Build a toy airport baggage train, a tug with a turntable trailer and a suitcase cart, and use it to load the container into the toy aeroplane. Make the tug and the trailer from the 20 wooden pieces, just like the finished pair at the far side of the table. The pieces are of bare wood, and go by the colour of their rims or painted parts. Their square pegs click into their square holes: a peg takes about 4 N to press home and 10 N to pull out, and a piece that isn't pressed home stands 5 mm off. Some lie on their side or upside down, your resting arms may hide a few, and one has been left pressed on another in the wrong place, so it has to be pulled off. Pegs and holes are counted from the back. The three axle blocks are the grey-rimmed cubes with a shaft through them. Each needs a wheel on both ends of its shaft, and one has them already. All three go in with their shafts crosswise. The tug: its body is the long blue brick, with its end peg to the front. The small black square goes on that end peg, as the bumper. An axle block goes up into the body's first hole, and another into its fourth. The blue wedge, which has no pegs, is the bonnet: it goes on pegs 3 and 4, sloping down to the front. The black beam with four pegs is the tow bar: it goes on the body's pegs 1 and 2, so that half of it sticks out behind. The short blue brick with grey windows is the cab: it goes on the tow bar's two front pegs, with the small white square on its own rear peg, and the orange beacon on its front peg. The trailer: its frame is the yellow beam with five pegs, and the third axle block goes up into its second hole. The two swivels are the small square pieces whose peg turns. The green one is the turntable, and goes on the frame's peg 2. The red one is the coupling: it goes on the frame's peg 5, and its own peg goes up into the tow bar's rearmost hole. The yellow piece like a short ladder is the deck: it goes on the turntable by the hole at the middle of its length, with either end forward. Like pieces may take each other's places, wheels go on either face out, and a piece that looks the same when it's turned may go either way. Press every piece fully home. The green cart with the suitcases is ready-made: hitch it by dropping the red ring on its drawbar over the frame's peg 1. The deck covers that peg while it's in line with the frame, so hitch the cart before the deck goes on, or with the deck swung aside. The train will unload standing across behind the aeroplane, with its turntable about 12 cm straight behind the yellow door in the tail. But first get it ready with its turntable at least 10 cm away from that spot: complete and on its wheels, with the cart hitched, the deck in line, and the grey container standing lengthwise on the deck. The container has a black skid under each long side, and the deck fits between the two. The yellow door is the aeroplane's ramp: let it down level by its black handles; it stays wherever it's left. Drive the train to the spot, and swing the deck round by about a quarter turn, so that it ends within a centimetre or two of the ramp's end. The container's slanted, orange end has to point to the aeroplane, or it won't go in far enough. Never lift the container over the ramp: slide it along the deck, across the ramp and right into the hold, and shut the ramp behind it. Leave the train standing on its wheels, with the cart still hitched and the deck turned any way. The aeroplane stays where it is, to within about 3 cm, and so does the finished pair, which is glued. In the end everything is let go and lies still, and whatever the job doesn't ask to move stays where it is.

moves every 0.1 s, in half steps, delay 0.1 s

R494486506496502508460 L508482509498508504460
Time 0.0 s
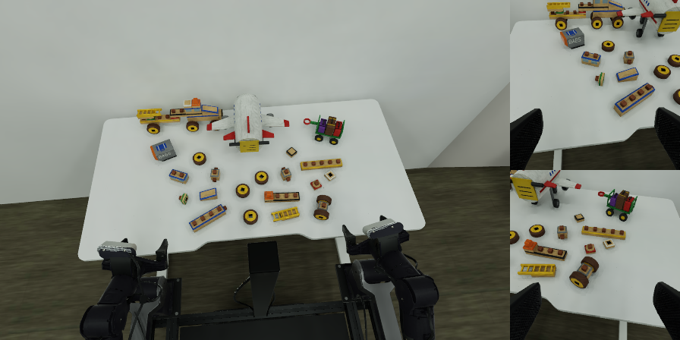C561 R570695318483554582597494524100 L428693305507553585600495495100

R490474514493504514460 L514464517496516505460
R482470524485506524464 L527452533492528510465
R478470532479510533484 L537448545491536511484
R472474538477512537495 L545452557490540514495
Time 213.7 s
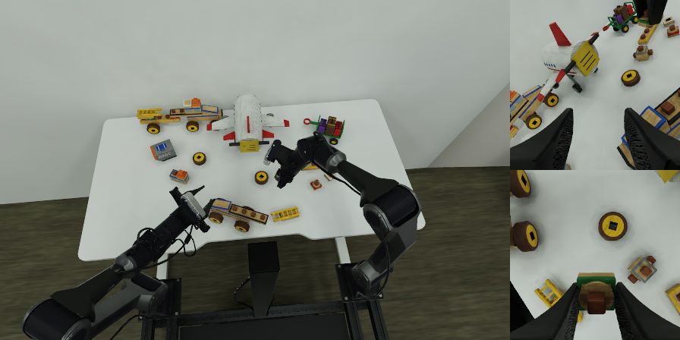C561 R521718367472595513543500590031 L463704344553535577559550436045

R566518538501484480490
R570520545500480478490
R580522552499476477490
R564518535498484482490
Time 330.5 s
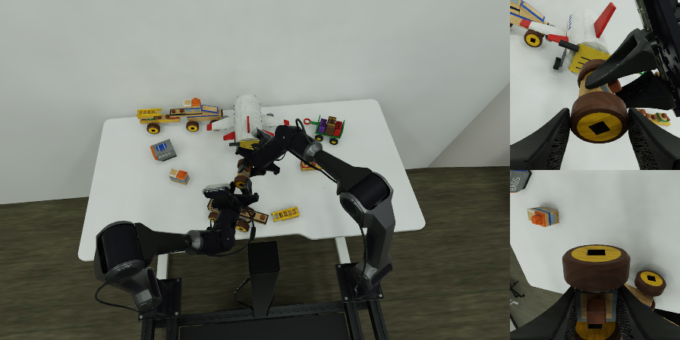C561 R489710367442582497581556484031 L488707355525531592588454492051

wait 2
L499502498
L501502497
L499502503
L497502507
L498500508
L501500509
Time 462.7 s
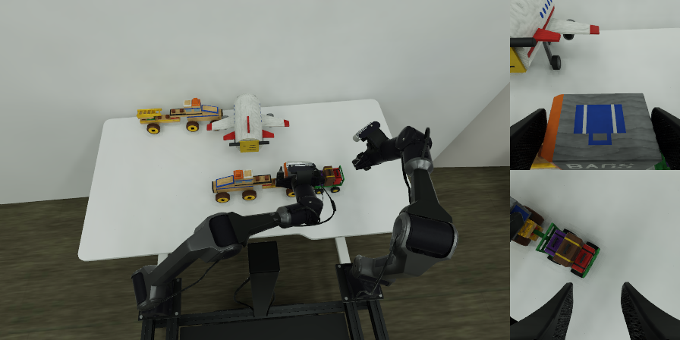C561 R581703373475591533581500559043 L534718374498549587600499503093

R486492514501492497463 L500454442499500498500
R472482526503484493463 L498434446
R458480538503476491478 L475430480496494493500
R450484540501472490500 L453434509494490494500
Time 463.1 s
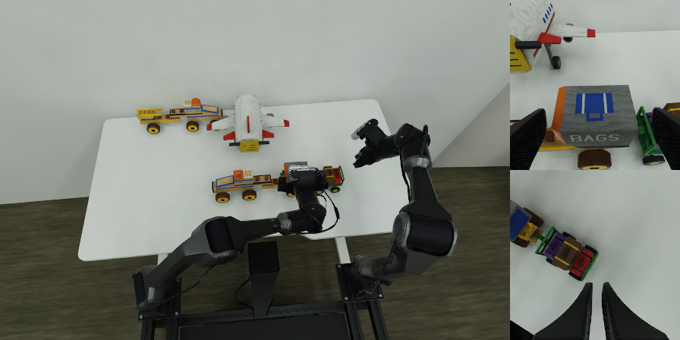C561 R579701375476591534578497563006 L535711367500548588600498502093

R450490540501470490500 L441440530491488494500
R466496528500480493500 L452462525493490497500
R462498525500480493500 L444472525492488498500
R455498530501476490500 L437476527489488498500
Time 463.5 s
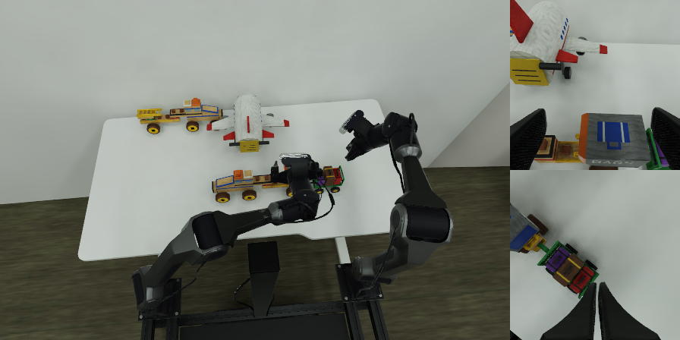C561 R573699381476592532569492572002 L528702372497550587600494507093

R445496536502472489500 L427474531486486497500
R457498526500478493500 L443478523491490497500
R454500525500478493500 L441482523491490497500
R447500528501476490500 L433484522488488496500
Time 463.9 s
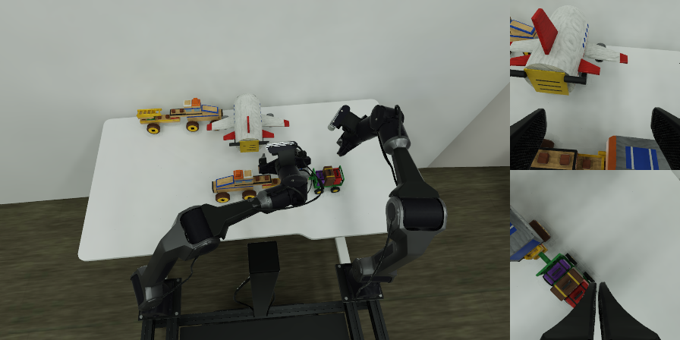C561 R566699386477592531559488580002 L518698377492554584599492514093

R437500532504472488500 L426482525487488494500
R452502522502480492500 L446486519489492495500
R449502521502480492500 L442488517489490495500
R442502524503476491500 L436492516488490493500
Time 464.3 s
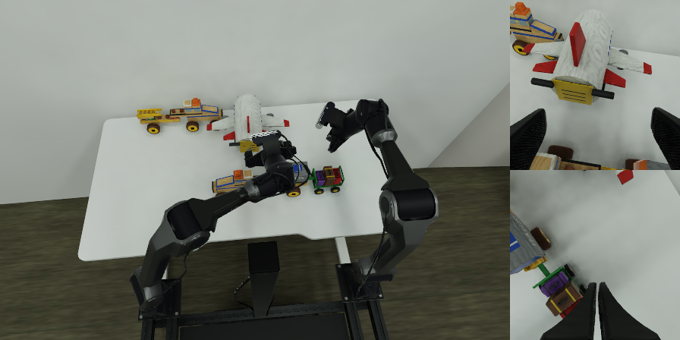C561 R558699390478593530548484586002 L507695382487558580597491522093

R429504527504472488500 L426490518486488493500
R447504518502478492500 L447492514490492492500
R443506516502480492500 L443492511490492492500
R434506517503478491500 L436494509489490491500
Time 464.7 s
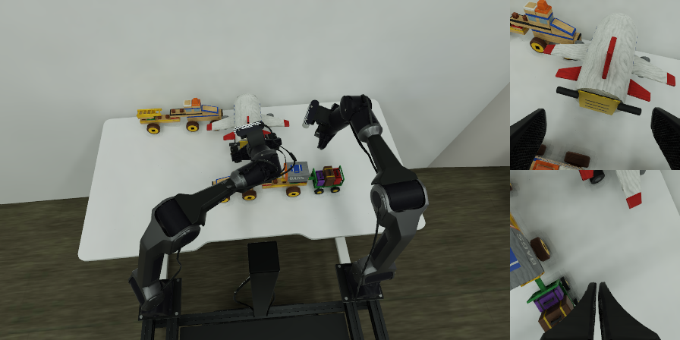C561 R549699394478593530536479591002 L496694385483563576595490530093

R422506520504474488500 L426494511486488490500
R439506514503480491500 L445494508490490492500
R439508509503480491500 L443496504490490492500
R430510510505476489500 L436498501489490491500
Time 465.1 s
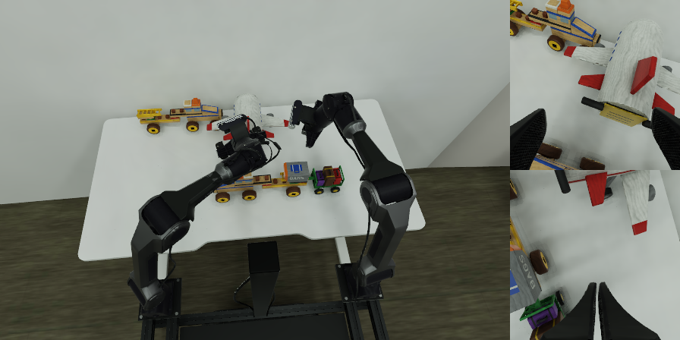C561 R539700397479593530524476594002 L485693388480567571592488537093

R417512512505474489500 L423500500487488487500
R435510507504480492500 L443498501491492489500
R437512503504480492500 L444500499491490489500
R430512503504478492500 L439502495490490488500
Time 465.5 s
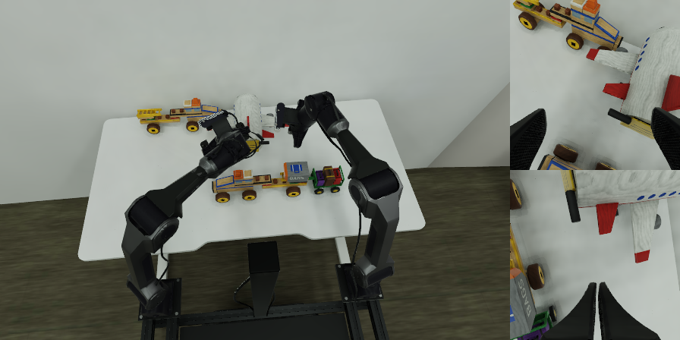C561 R528702399480593530512472595002 L473693389478572566588486545093

R420514505506476491500 L426504494488486486500
R435512500504482492500 L445502493492490488500
R444516499503484493500 L446506490492490488500
R447518499504486495500 L445510489491490487500
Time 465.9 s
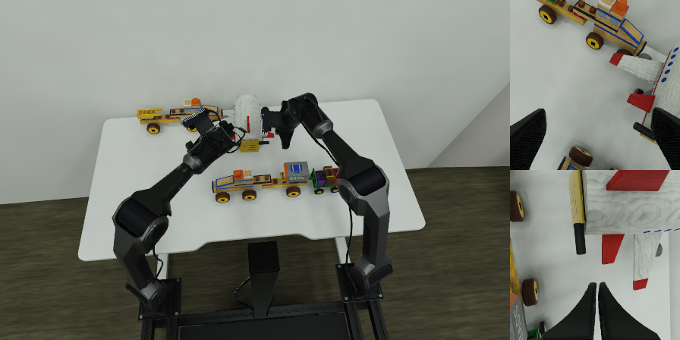C561 R518704399480593531500469595002 L461693389476576560583484553093

R448518501504486495500 L442512488493490486500
R451516501504486495500 L447510489494490487500
R465508502505490497500 L463514491495492489500
R479502502503496498500 L477516491493494490500
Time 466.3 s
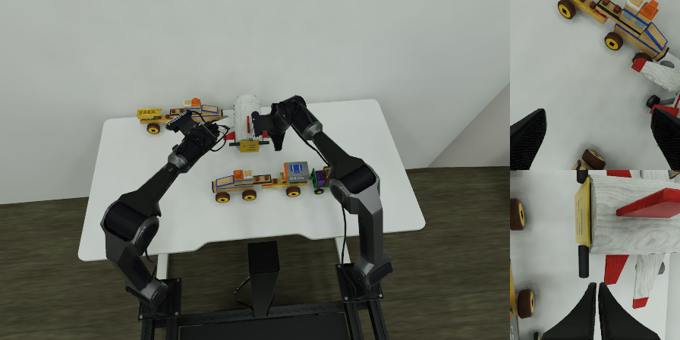C561 R512707399481593530493468594002 L451695387476580555578482560093

R488500503 L486516493494496492500
R489500502 L488514493496498493500
R491500501 L491512494497500492500
R491500501 L492510496497500492500
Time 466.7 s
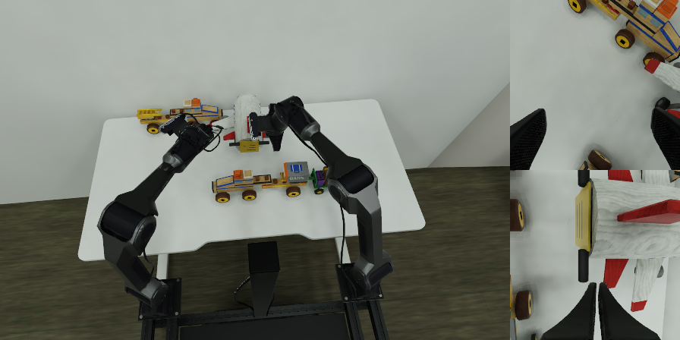C561 R511707400481593531491467594002 L447698386476582552575482563093

R491500501 L492508496498498494500
R493500500 L494508494498498494500
L496506493
L501502497
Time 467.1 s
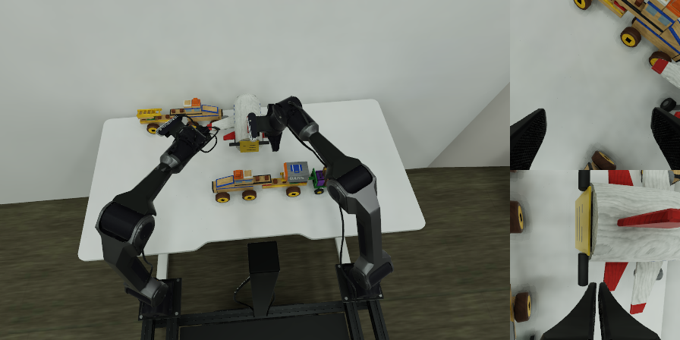C561 R510707400481593531491467594002 L445700386476583551574482565093

L503498498
L506496498
L506496498
L506496498
L506498498
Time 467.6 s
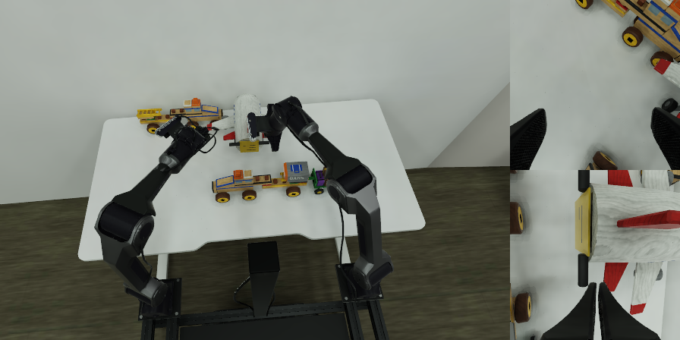C561 R510707400481593531491467594002 L444701386477583550574481565093

L503498498
hold
hold
hold
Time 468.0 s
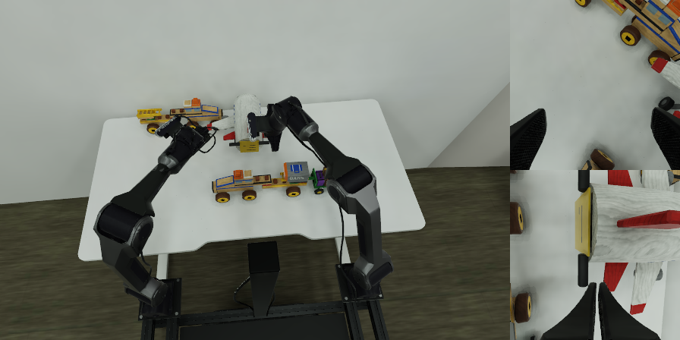C561 R510707400481593531491467594002 L445700386478583551573480565093

hold
R497518507500504500500
R492534513500508500500
R491548518500508500500
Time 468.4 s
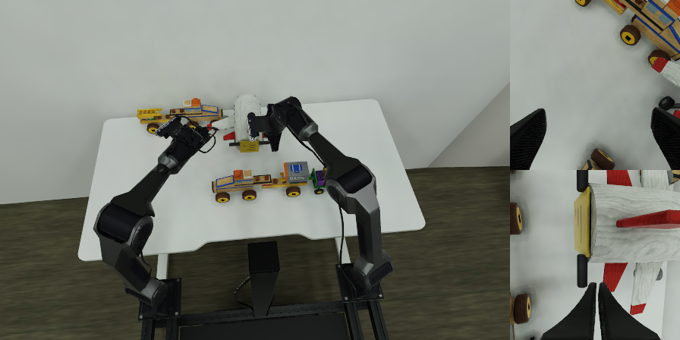C561 R509709401481593532493466594002 L445700385479583551574480565093

R493554519
R498538511
R502522503
R501510494
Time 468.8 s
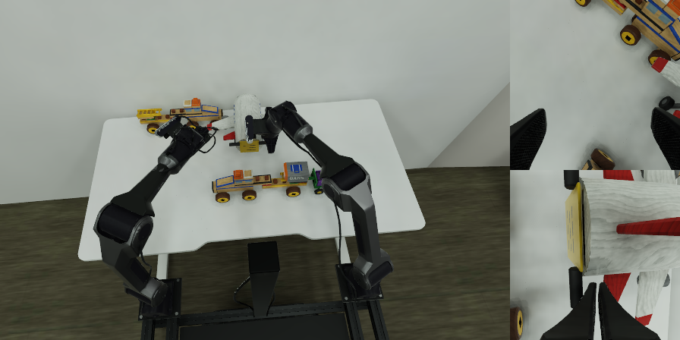C561 R508715403482593533495466594002 L445700385478583551574480565093

R499506488
R502506482
R502504474499500498500
R503502472501502497500
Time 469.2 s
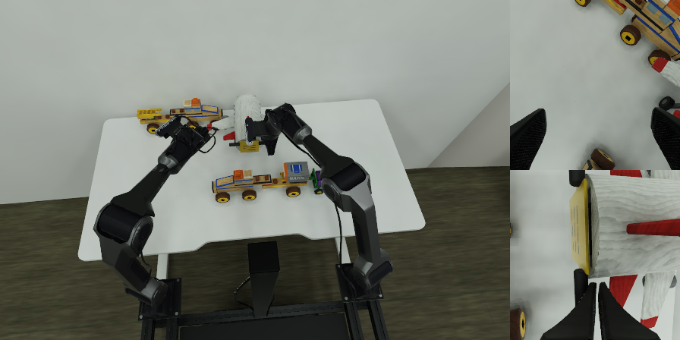C561 R508716402483593532495467594002 L445700385478583551574480565093

R502504470499502496500
R502506470498502494500
R503508469498502494500
R503510469
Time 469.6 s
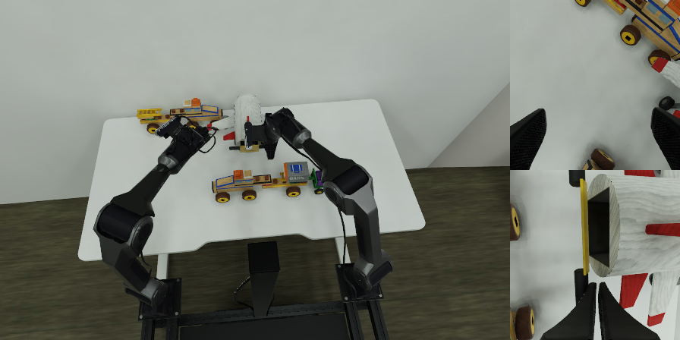C561 R508717398485593533495466594002 L445700385478583551574480565093

R503512469499502496500
R503512472499502496500
R503512472500502493500
R504512473500502493500
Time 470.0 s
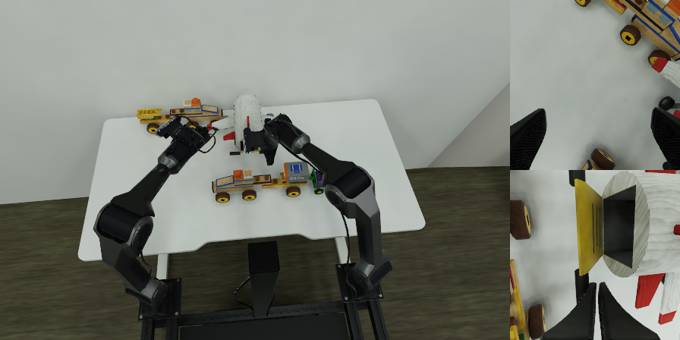C561 R508719394488594533495467594002 L445700385478583551574480565093

R504514473
R505514475499502496500
R503514476
R505518478498502494500
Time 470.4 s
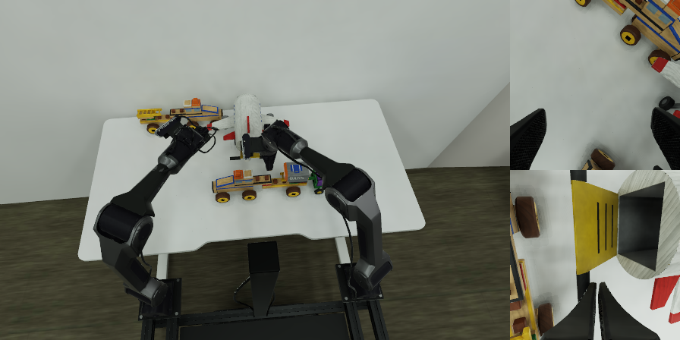C561 R508722391491594533495466594002 L445700385478583551574480565093

R503520479498502494500
R504524481500502493500
R505526482500502493500
R504528485498502494500
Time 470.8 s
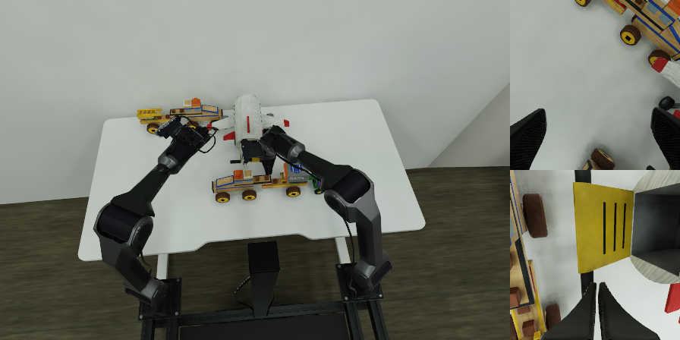C561 R508724388495594533495466594002 L445700385479583551574480565093

R506530487
R505534489498502494500
R505538489497502492500
R506530491498502494500
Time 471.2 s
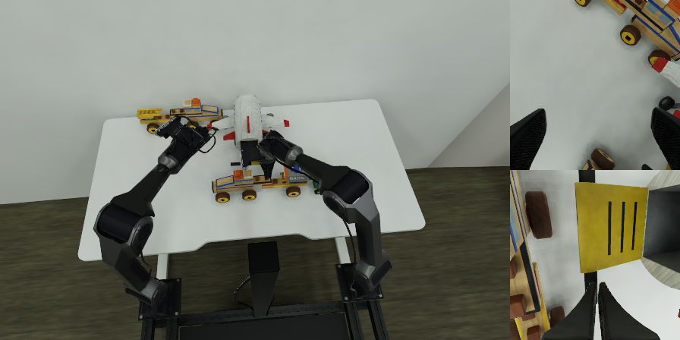C561 R508728387497594534496466594002 L445700385479583551574480565093

R506520494
R506512494
R506510494
R505484489
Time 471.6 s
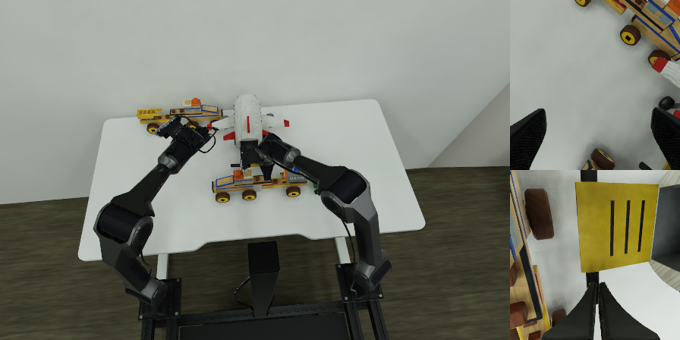C561 R508730387498594534496466594002 L445700385479583551574480565093

R506458484
R506460484
R505468489
R501482494
R499488496
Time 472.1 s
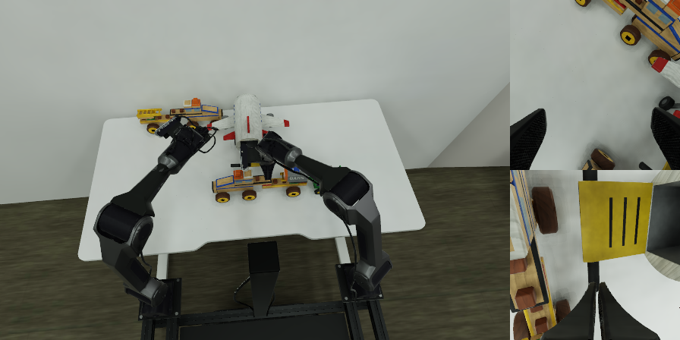C561 R509726385500594534496466594002 L445700385479583551574480565093

R499490496
R501490494
R501490497
R499492498
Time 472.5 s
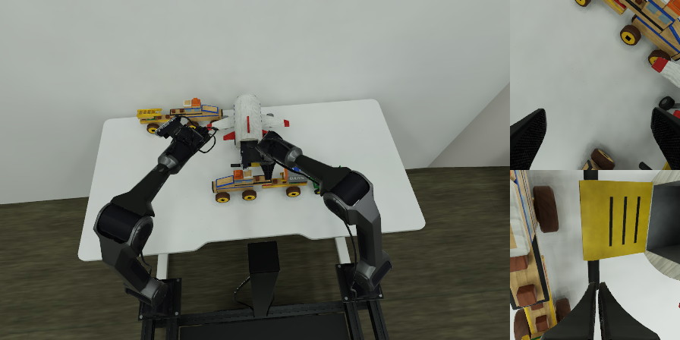C561 R509725385500594534496466594002 L445700385479583551574480565093

R499496498
hold
hold
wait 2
R520482508499506503500 L524486496501494490460
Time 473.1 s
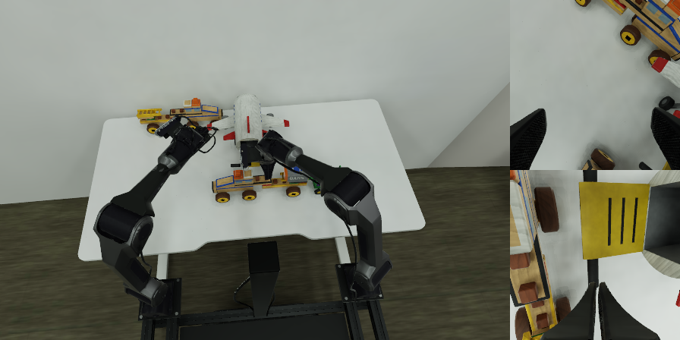C561 R509725385500594533496467594002 L445700385479583551574480565093

R543462517502514506500 L546474494502490482460
R563452526504522509500 L556474490501482476471
R578454530504528509500 L558482486500478474490
R583466527501528509500 L552492485498476475500
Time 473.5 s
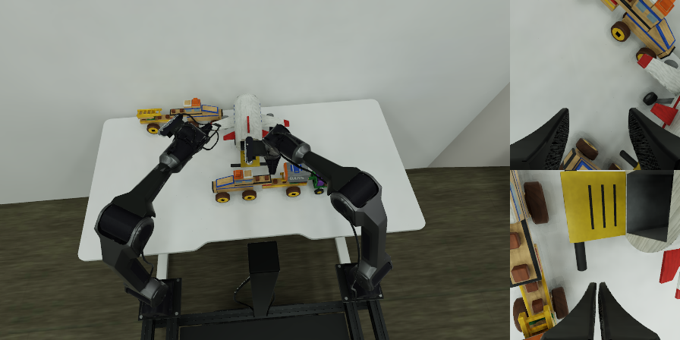C561 R514718387498593535503465593002 L451697385484584552568471568051

R586476522501530509500 L554512481493476476500
R587482519499530510500 L561528479491476475500
R587482519499532510500 L561538476488478474500
R584494519499532510500 L568542469484476472500
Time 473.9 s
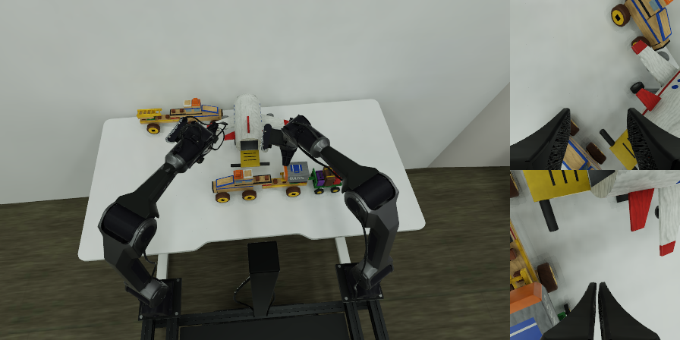C561 R527712391499593537519464591002 L459697382490587549554464576050

R585508516499532510500 L571544463482476469500
R562514510500522507500 L554534469485482477500
R533512507501514504500 L543530467482478476500
R512508507501506502500 L536532464478476474500
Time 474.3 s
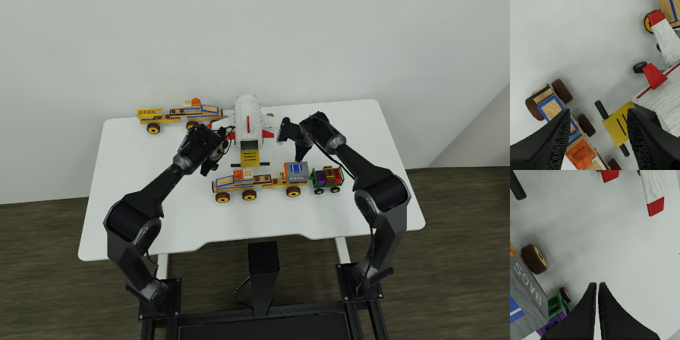C561 R539711393500593537533465588002 L468702378498591542539462584050

R505504504 L530528461473472470500
R505504504 L524524460470470469500
R505506504 L515518464470468469500
R505506504 L508512468470468469500
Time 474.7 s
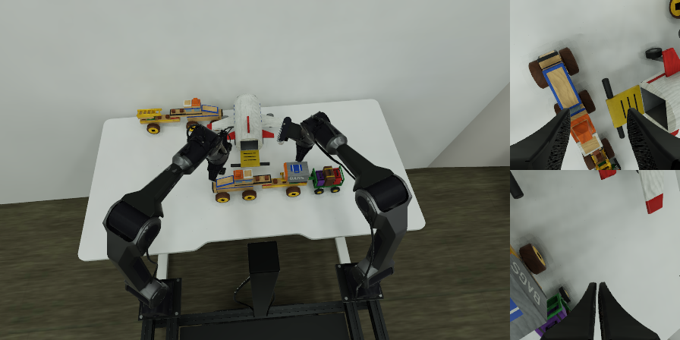C561 R539712393500593537534465587002 L473704373509594533521466592050

R504504502 L508510473469470468500
R504502502 L511510476469470468500
L522524483466474467500
L533536488466480470500
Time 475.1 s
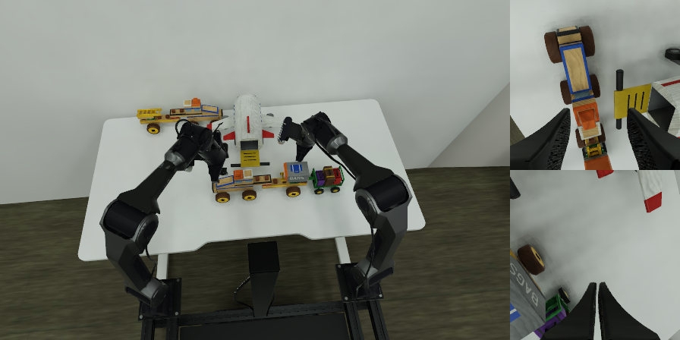C561 R539712393500593537535465587002 L474705371522595522499477597050

L529536490472486480500
L525538491481494489500
L522534493487498494500
L518534495488500496500
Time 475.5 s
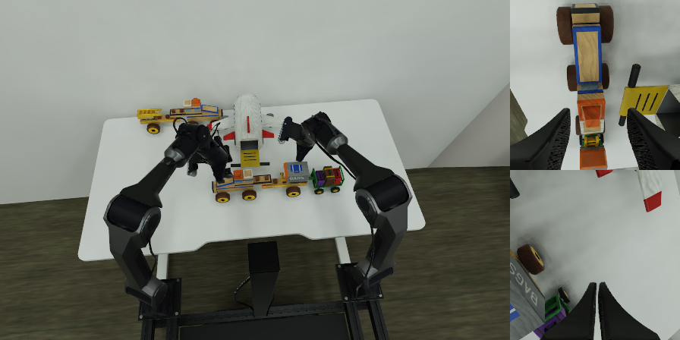C561 R539712393500593537535465587002 L477709370531594513490490599050

L518532495489500498500
L517530496492500498500
L518526498493502497500
L518526495493502497500
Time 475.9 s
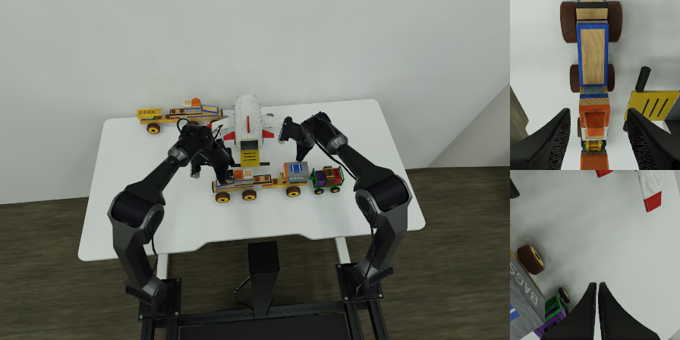C561 R539712393500593537535465587002 L479713370532594510489493599050

L518526495492502498500
L516524495493502500500
L513520494494502499500
L509512496
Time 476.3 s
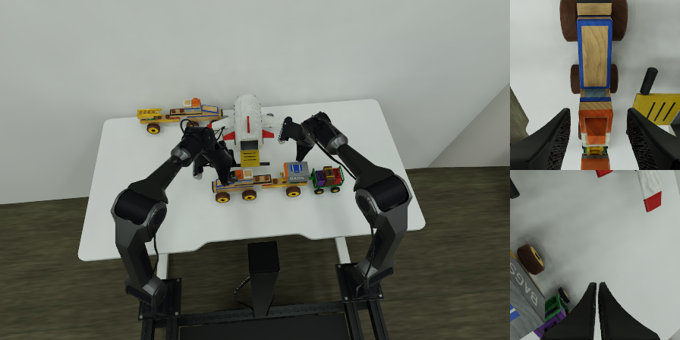C561 R539712393500593537535465587002 L480716370533594508490496599050

L509510496
L508510494
L507510496
L507510496
L507508496
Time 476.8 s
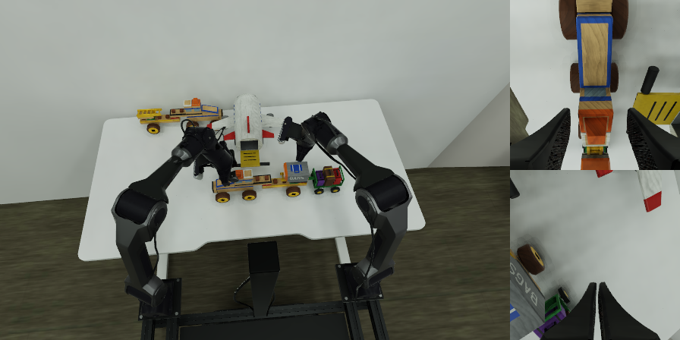C561 R539712393500593537535465587002 L481716370534594507490496599050

L505506497
hold
hold
hold
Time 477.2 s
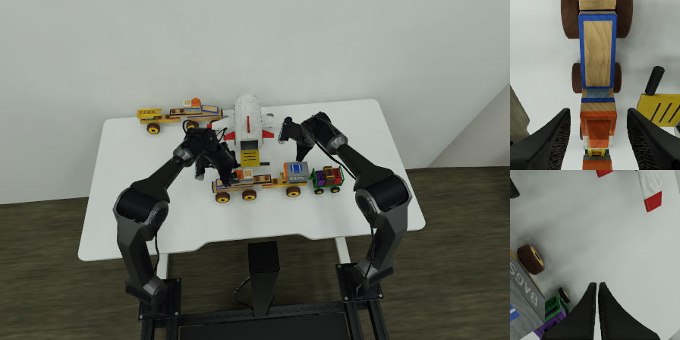C561 R539712393500593537535465587002 L482717370534594506490497599050

hold
L504516499
L507528500
L510534501
L507526503
L507522503
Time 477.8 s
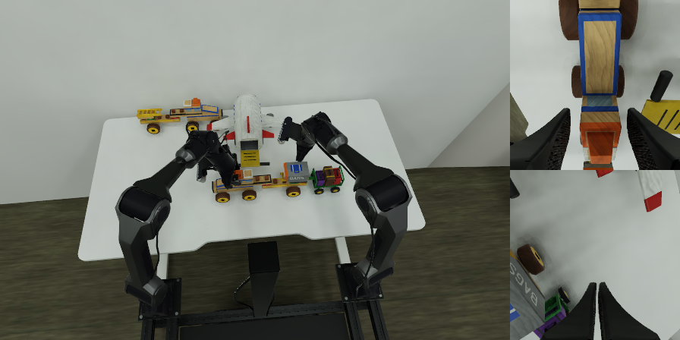C561 R539712393500593537535465587002 L483721370534594506490497599050

L507518503
L507520500
L506518501
L506518501
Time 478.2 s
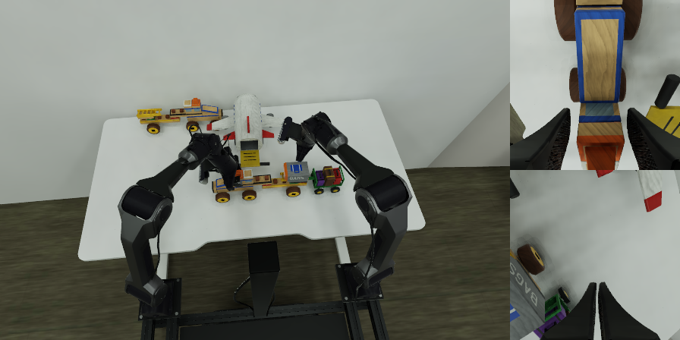C561 R539712393500593537535465587002 L484724370534594506490497599050

L507518503
L506514501
L503508501
L500504500
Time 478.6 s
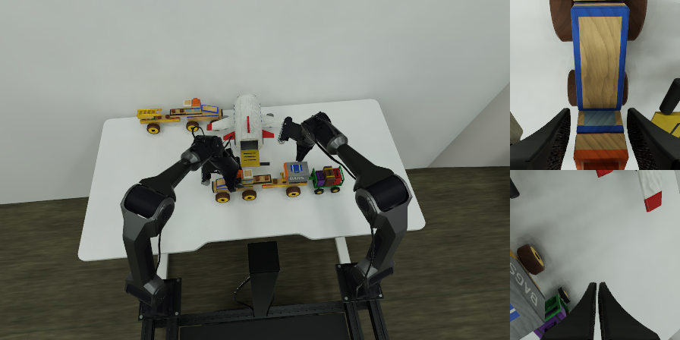C561 R539712393500593537535465587002 L485727370534594506490497599050

hold
hold
L500502500500500500460
L500500500500502500460
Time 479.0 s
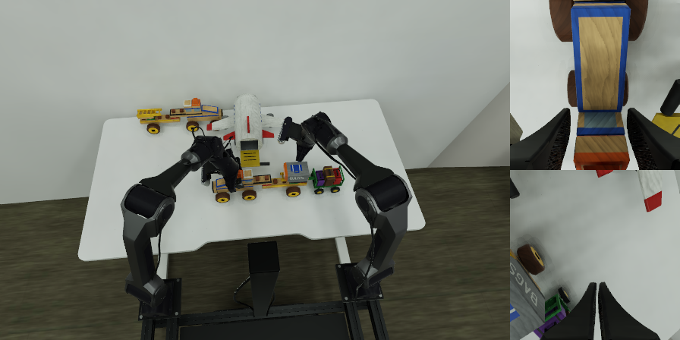C561 R539712393500593537535465587002 L485727370534594506490497599042

L500500500500502500466
L500500500500500500470
L500500500500502500470
L500500500500500500470
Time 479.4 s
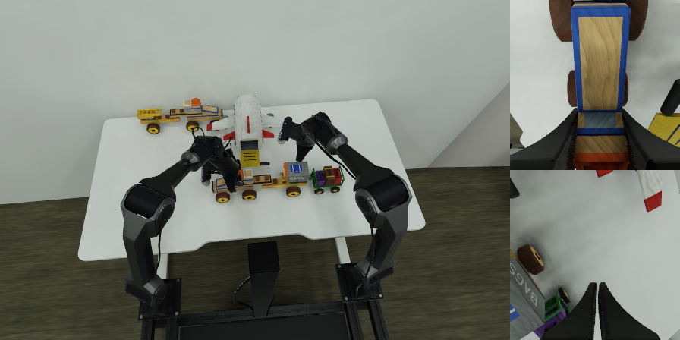C561 R539712393500593537535465587002 L485727370534594506490497599031

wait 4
R522480500502508503500
R546462501504516507500
R540464500504514507500
R552464495504520509500 L484500498
R563470490504524509500 L469500497500496500490
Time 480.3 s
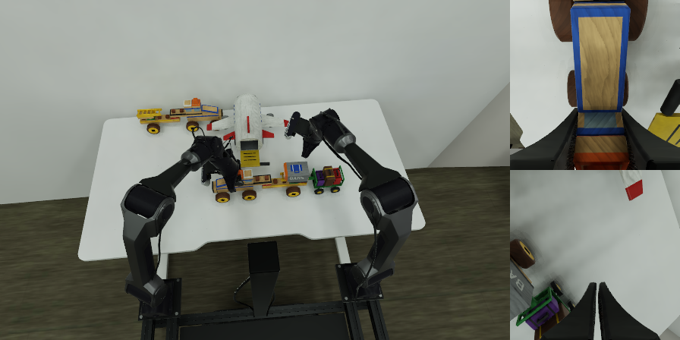C561 R545708395500592540541464584002 L485727370534594506490497600031

R574470489503530512500 L458502494
R580482490502532511500 L444502491
R582496489502532511500 L436502490498494501490
R553502489501522509500 L432502488
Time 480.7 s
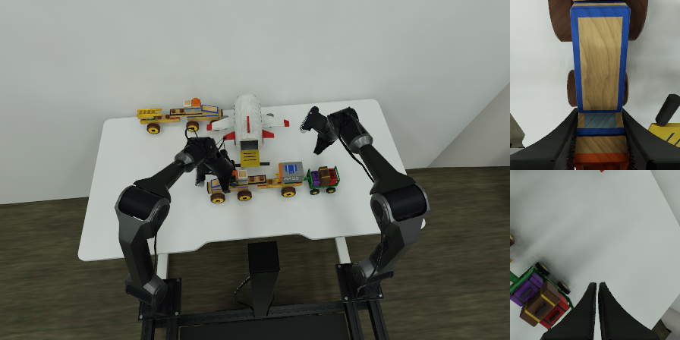C561 R557704394502591541556465575002 L479727369534594507490497599031

R524500493502512506500 L429502487
R503496498502504503500 L429502487
R497494499 L429502487
R497494499 L430502489498502501490
